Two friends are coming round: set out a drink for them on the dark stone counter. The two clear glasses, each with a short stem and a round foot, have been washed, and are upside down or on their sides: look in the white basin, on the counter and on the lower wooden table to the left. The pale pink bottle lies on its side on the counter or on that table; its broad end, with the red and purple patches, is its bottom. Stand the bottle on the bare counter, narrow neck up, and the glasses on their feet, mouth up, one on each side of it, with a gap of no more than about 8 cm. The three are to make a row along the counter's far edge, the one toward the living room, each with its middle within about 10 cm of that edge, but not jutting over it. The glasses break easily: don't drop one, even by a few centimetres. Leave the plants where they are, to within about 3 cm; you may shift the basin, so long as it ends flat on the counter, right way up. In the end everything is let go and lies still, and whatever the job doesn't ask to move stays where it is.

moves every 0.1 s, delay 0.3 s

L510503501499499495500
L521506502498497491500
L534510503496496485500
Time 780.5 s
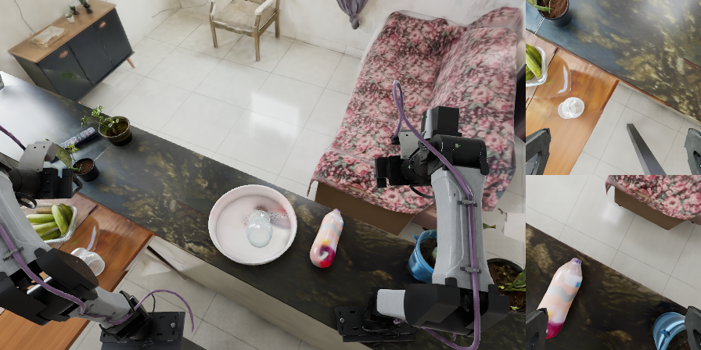C556 R579657355501590544600499500090 L374656350502588547600497501090

L545511503495496481500
L543507502496495482500
L545506501495494481500
L547505500494493480500
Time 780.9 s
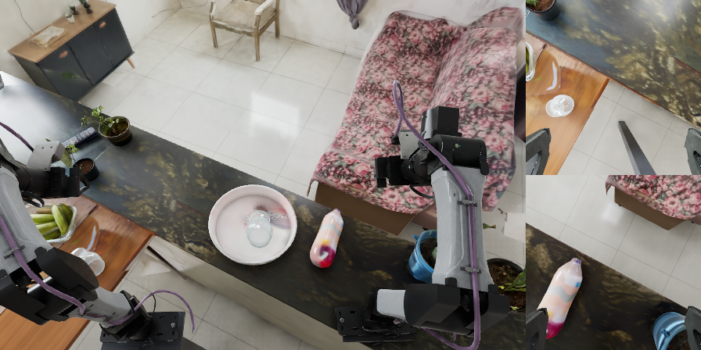C556 R579657355501590544600499500090 L379659351508589544599490503090

L544504499494494482500
L546504498492494482500
L547504499490493481500
L544503498490493483500
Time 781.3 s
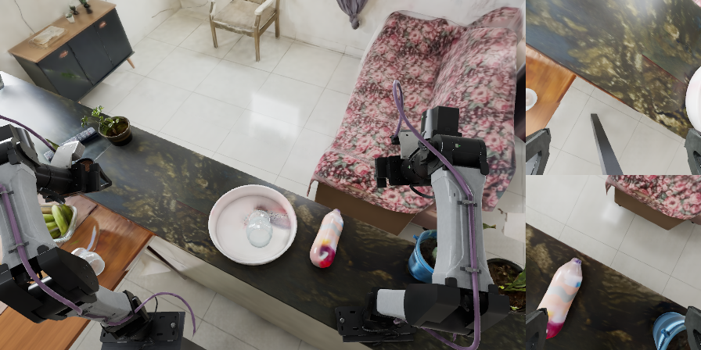C556 R579657355501590544600499500090 L391663354521590539596474507090

L545505498488493483500
L545508499486492482500
L541509499486493483500
L542510499484493484500
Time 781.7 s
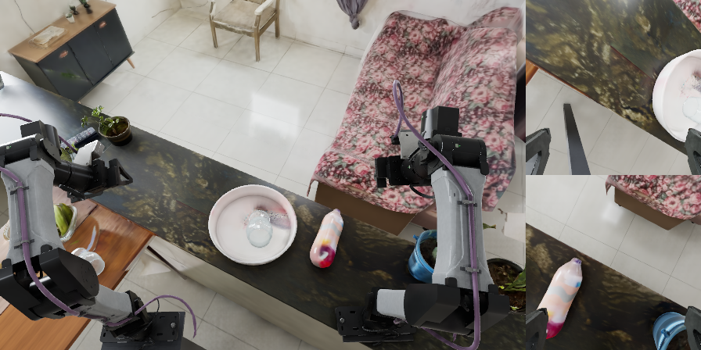C556 R579657355501590544600499500090 L404664355532589533591462513090

L543510500482492484500
L541509499484493486500
L541509499482493487500
L542509499481492487500
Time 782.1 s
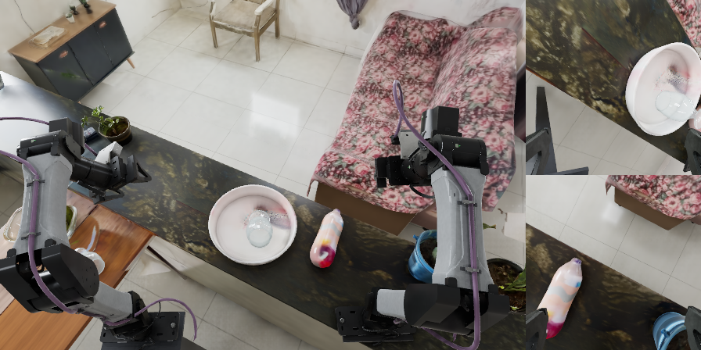C556 R579657355501590544600499500090 L417667357542587525585452522090

L538508500483493489500
L540508501482493489500
L541507501481493490500
L537505501482494491500
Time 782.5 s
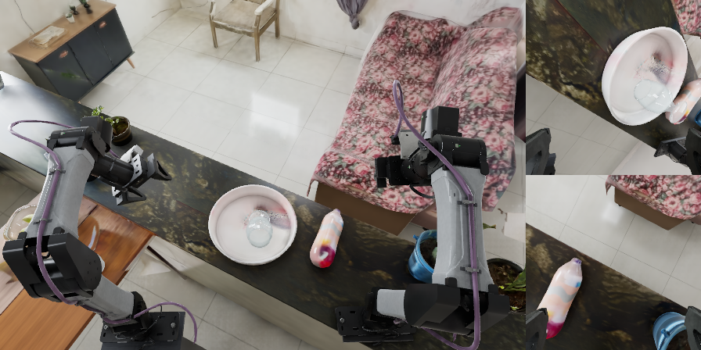C556 R579657355501590544600499500090 L429671357551585513579448533090

L539505502482493492500
L540504501481492493500
L535503501483493494500
L538505500481494495500
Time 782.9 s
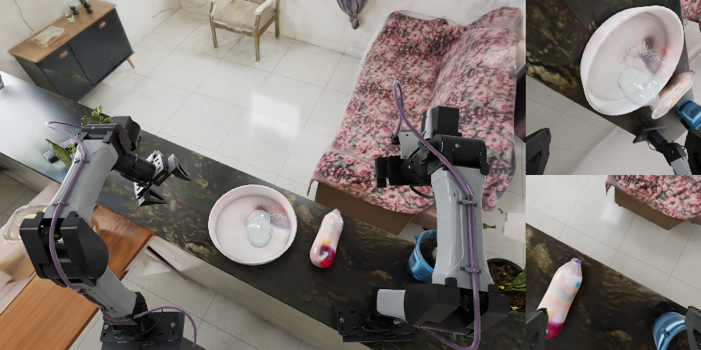C556 R579657355501590544600499500090 L441675358557582500573449545090

L539507500479493496500
L534505499481494496500
L537507496479494497500
L537508496477493498500
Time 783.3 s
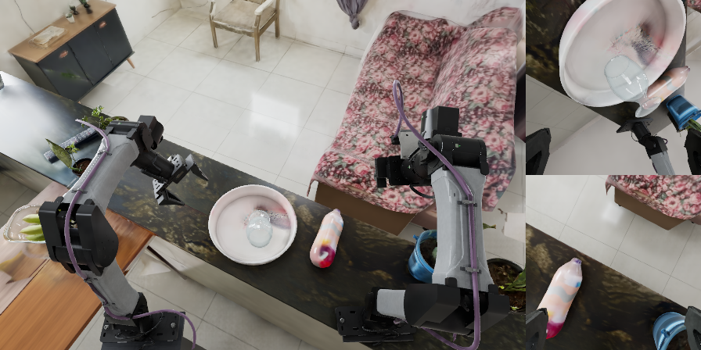C556 R579657355501590544600499500090 L452678360560579490569455556090

L532506496480494499500
L534510492477495500500
L533511490476494501500
L528508491478495501500
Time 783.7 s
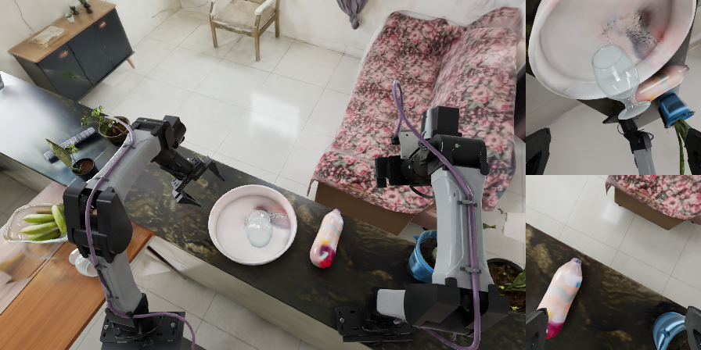C556 R579657355501590544600499500090 L463683361562576479566464565090

L525509489479495502500
L520507488481495503500
L518506489482496503500
L516506488483496503500
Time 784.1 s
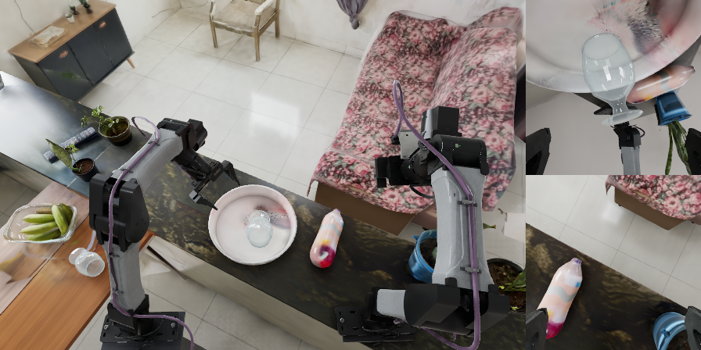C556 R579657355501590544600499500090 L473689361562572468565476572090

L513505489485497502500
L508501489487497502500
L506499490489498501500
L506500490489498501500
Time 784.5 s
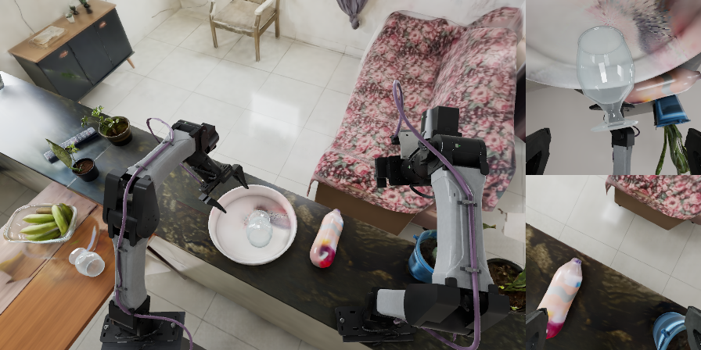C556 R579657355501590544600499500090 L478692360561570462564485576090

L506501489489498502500
L507503489488498502500
L507503489488499502500
L505501490490499502500
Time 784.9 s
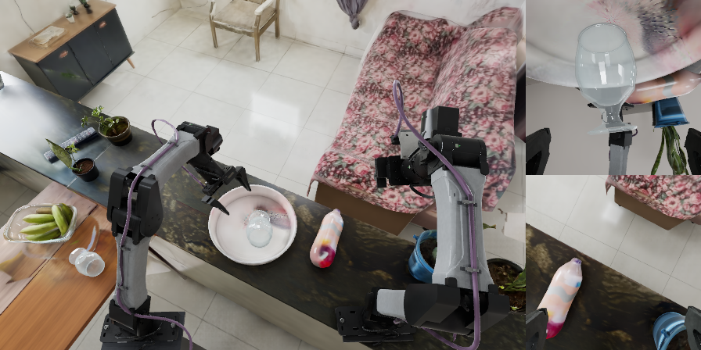C556 R579657355501590544600499500090 L480694359561569460563490577090

L503499491491499501500
L502496491492498501500
L501496491492498501500
L501496491492499501500
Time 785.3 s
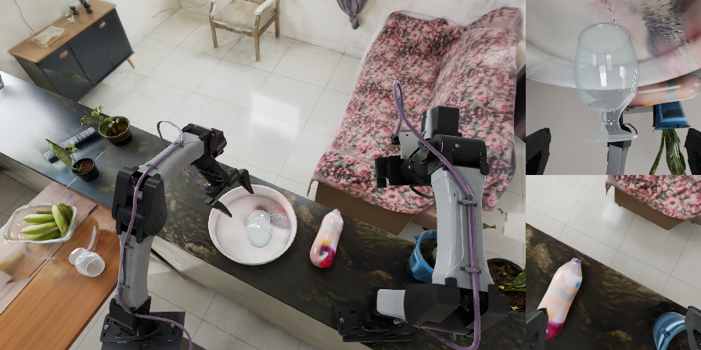C556 R579657355501590544600499500090 L481696359560568457563493577090

L501496491492499501500
L501496492493499501500
L501498494495499500500
L500498496
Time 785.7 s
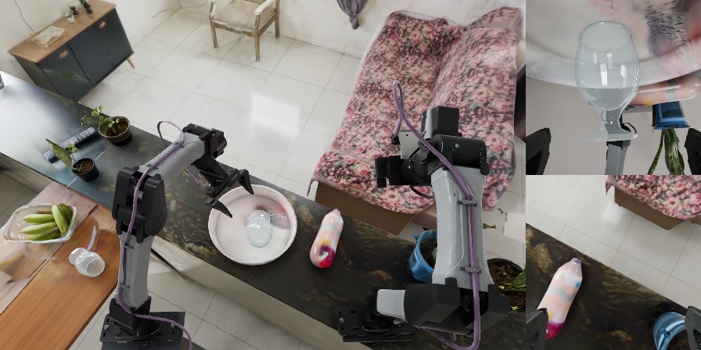C556 R579657355501590544600499500090 L482696358560567457563494578090

hold
hold
hold
hold
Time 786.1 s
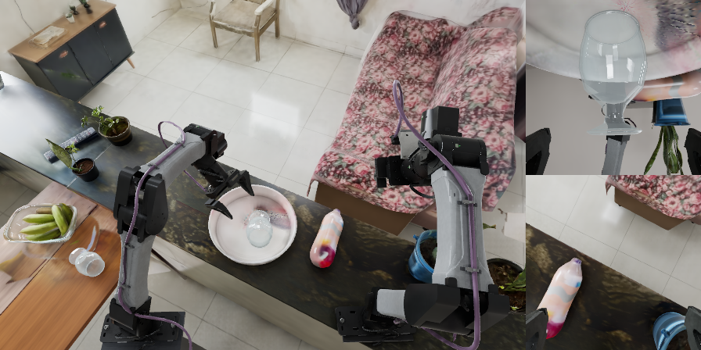C556 R579657355501590544600499500090 L482695357560565454562499579090

hold
L504509498
L509516495502500500500
L516527488
L520529486503500499500
L519521491505499498500
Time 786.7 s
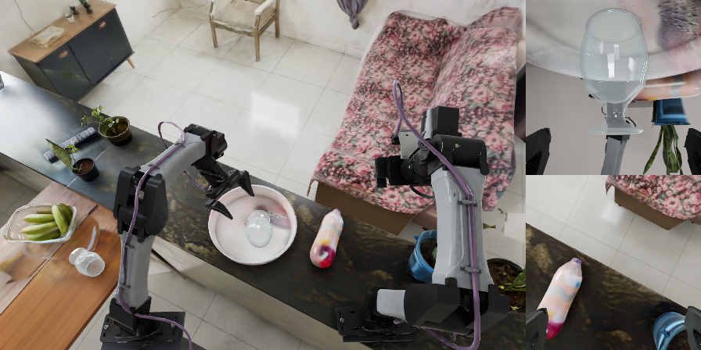C556 R579657355501590544600499500090 L482696356560564453562500579090

L518513498507499496500
L516508502508498495500
L514505501507499496500
L510500503507499496500
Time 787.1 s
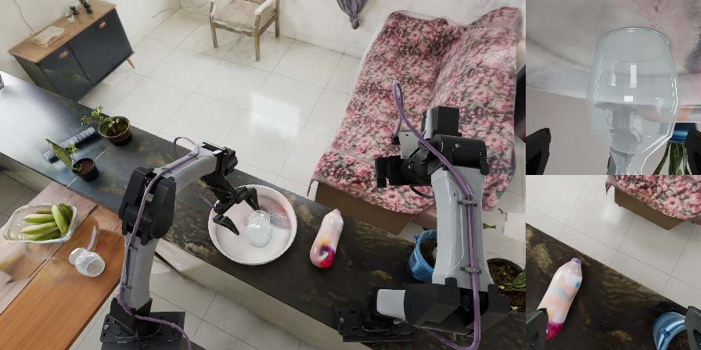C556 R579657355501590544600499500090 L487708349557564448563506578090

L510497503507499496500
L508497502506499496500
L508497501505499497500
L509496500506500497500
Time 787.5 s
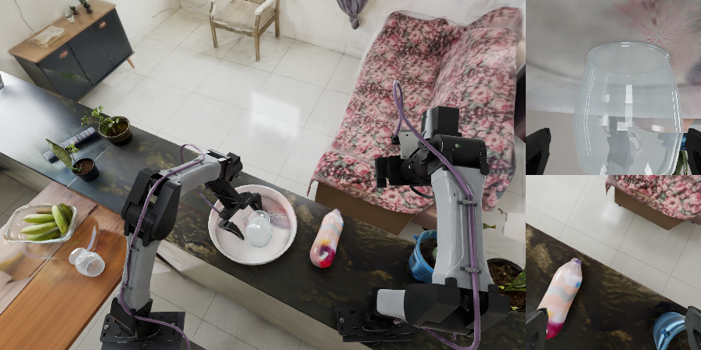C556 R579657355501590544600499500090 L490712348558564450562505578090

L508495501505500497500
L506496500505500497500
L506496501505500497500
L505496500505500497500
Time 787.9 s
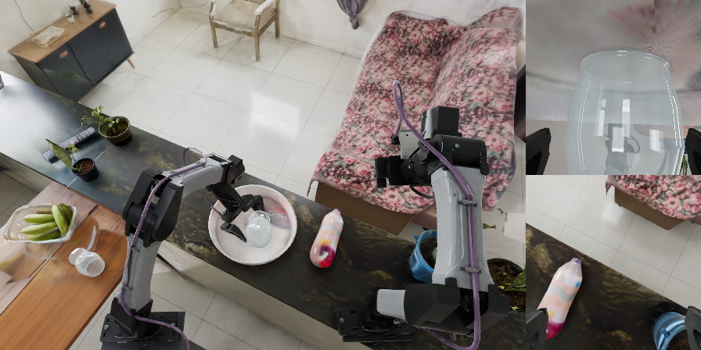C556 R579657355501590544600499500090 L491714347558564451562504579090

L505493502505500497500
L504492503505500497500
L503491504505500497500
L503490504505500497500
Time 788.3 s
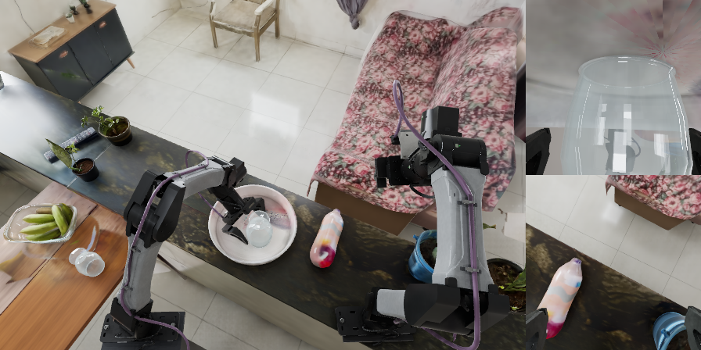C556 R579657355501590544600499500090 L492716346558565451562504578090

L503490503505500497495
L502491503504500497495
L502493502503500498491
L501497501501500499491
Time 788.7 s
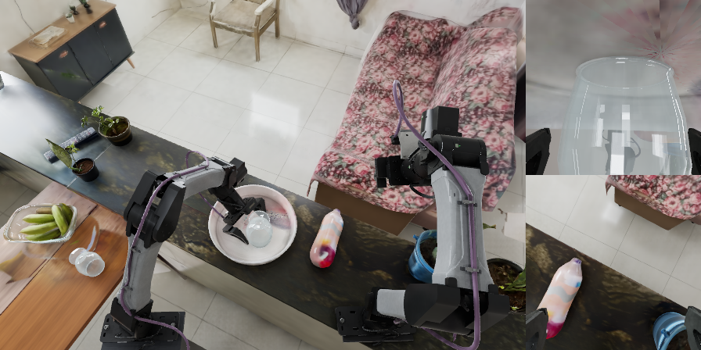C556 R579657355501590544600499500090 L493716346559565451562503579089

L500500500500500500491
L500501500500500500491
L500501500500500500495
L500501500500500500495
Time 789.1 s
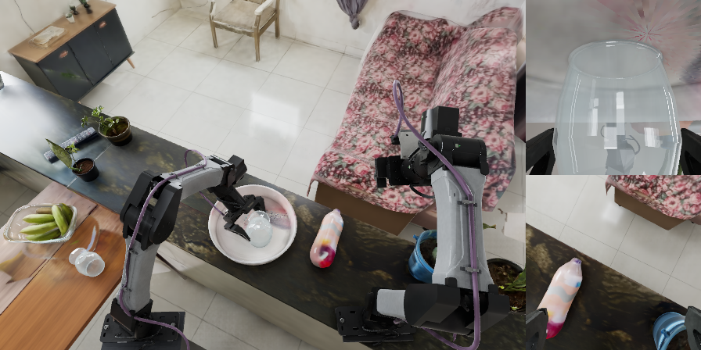C556 R579657355501590544600499500090 L493714347560565454562499579080

L500501500500500500495
L500501500500500500506
hold
hold
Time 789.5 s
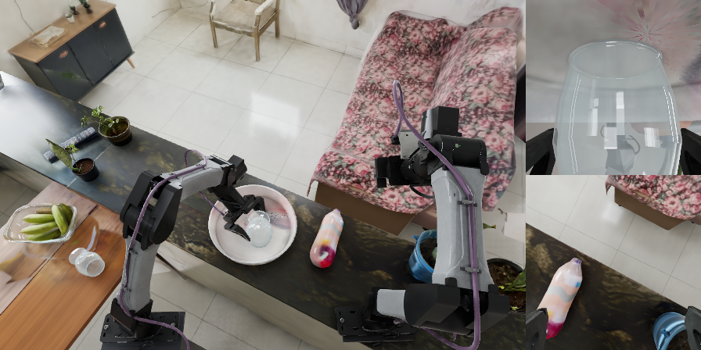C556 R579657355501590544600499500090 L493714347560565454562499579079

L500494499
L499488498499500501500
L493476501503500507500
L488463503508499514500
L480453510513498519500
L473449515516498521500
L463457518515497523500
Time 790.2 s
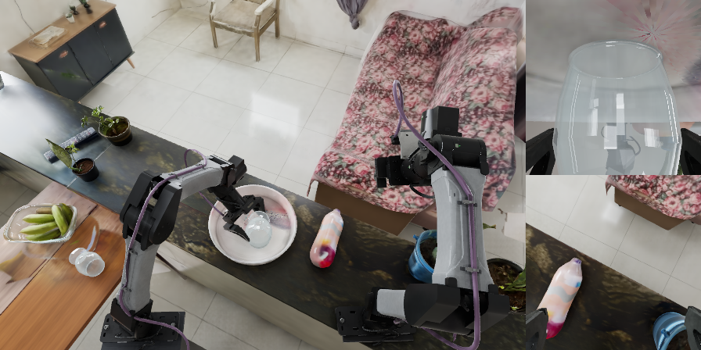C556 R579657355501590544600499500090 L493714346559566453562500579080

L456467518514497526500
L451476518513497527500
L448478522514496527500
L458482518511497521500
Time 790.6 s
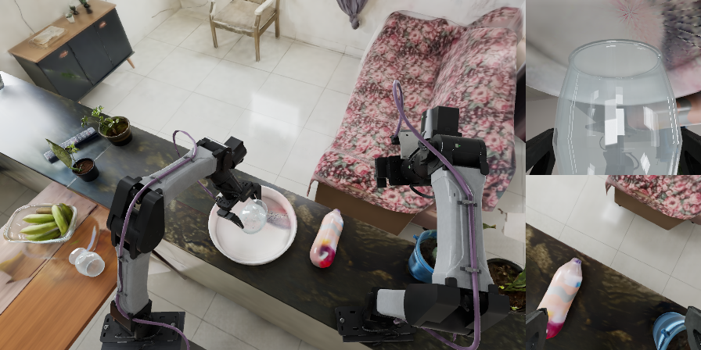C556 R579657355501590544600499500090 L488699351546582467561498579080

L457482520513497520500
L455483521514497521500
L462484518512497517500
L458484523514497518500
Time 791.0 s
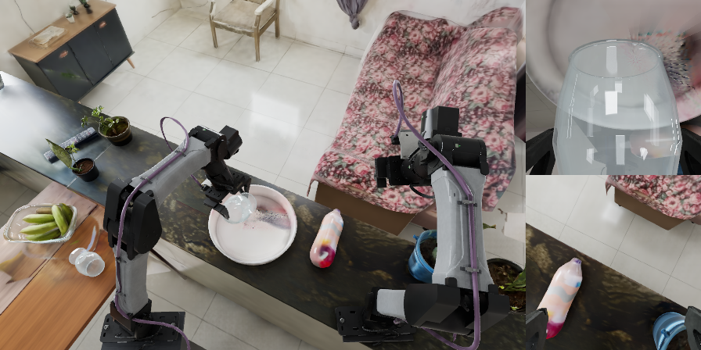C556 R579657355501590544600499500090 L477695356528593477560502580080

L454485525516497520500
L461486521514498517500
L457488524515497519500
L454491525516497520500
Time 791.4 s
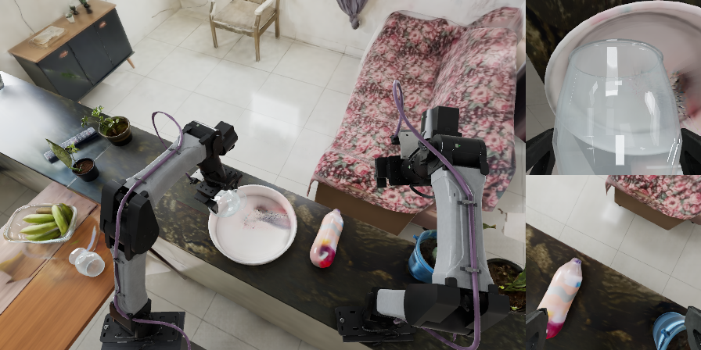C556 R579657355501590544600499500090 L469693360515598485558504581080

L460493522514498518500
L456497524516497519500
L453499527518498521500
L460497523516498518500
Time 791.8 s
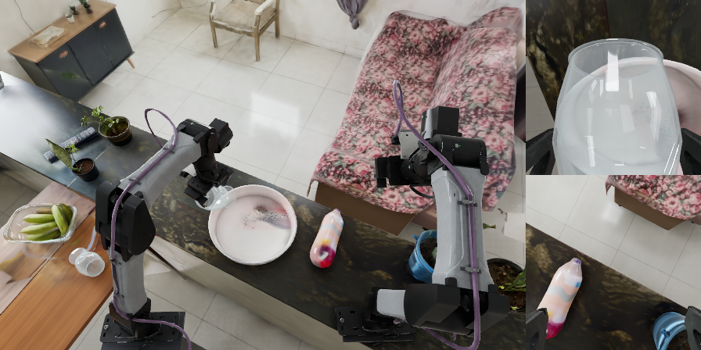C556 R579657355501590544600499500090 L459693365499600496556504583080

L457497527517498520500
L455499530519498521500
L461497525517498519500
L457499526518498521500
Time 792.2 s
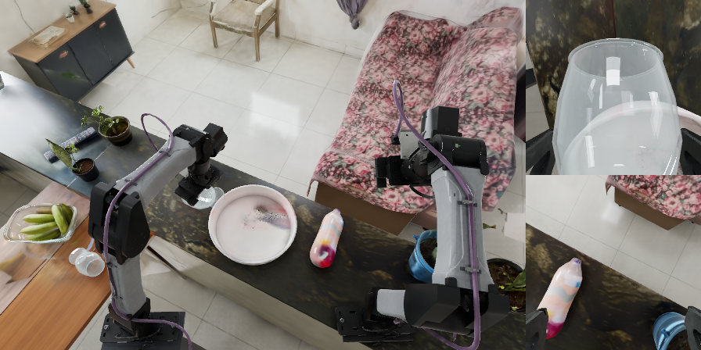C556 R579657355501590544600499500090 L450695367485599504554505584080

L455500529521499522500
L461497525518499519500
L459500527519498521500
L462500529521498522500
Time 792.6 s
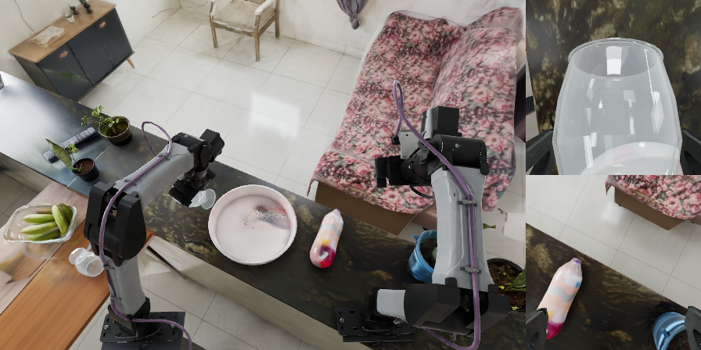C556 R579657355501590544600499500090 L440700371470594514552504585080

L465499525519499521500
L469499522518498520500
L474497523518498518500
L476498521517498518500
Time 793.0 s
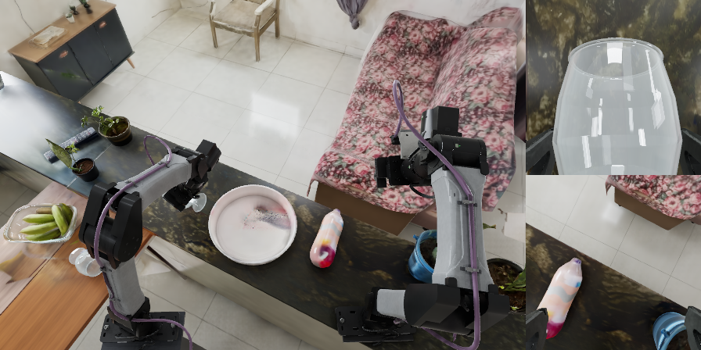C556 R579657355501590544600499500090 L432707374457587523551503586080

L478498518515498517500
L481496517513498516500
L485497515510498514500
L487498512507499512500
